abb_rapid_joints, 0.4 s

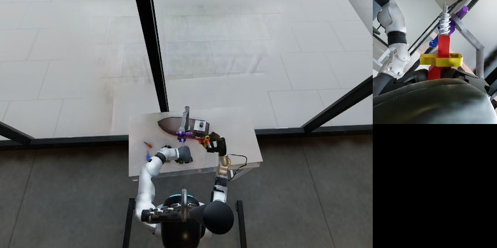R joints -23 -9 -17 14 8 -27 23, 333 -108 243, 8 97 25, 70 -23 68, 16, tips -28 74 131, -23 91 128, -57 44 58. L joints -76 17 -111 55 16 -36 20, 286 0 23, -24 15 -96, -3 -99 -14, 32, tips 24 57 122, 24 93 126, 50 34 46. Camera 26 -8 1100, 42 -2 -91, -2 -100 1
T_ROB_R: MoveAbsJ [-22.7,-8.7,-16.6,14.0,8.1,-26.6,22.6], vmax, fine, tool0;
T_ROB_R: g_MoveTo 16.3;
T_ROB_R: Set_thumb [-28.3,73.6,130.5];
T_ROB_R: Set_index [-23.2,91.3,127.8];
T_ROB_R: Set_middle [-57.2,43.9,57.7];
T_ROB_L: MoveAbsJ [-76.4,17.1,-111.3,54.6,15.9,-35.6,20.2], vmax, fine, tool0;
T_ROB_L: g_MoveTo 32.4;
T_ROB_L: Set_thumb [24.1,56.6,122.1];
T_ROB_L: Set_index [23.6,92.7,126.0];
T_ROB_L: Set_middle [49.7,34.2,46.3];

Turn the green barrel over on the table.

T_ROB_R: g_MoveTo 0.0;
T_ROB_R: Set_thumb [-28.3,74.0,130.3];
T_ROB_R: Set_index [-23.2,91.5,127.9];
T_ROB_L: MoveAbsJ [-75.6,15.6,-112.1,57.4,17.0,-36.5,20.9], vmax, fine, tool0;
T_ROB_L: g_MoveTo 25.0;
T_ROB_L: Set_thumb [24.0,56.8,122.1];
T_ROB_L: Set_index [23.5,92.1,125.9];
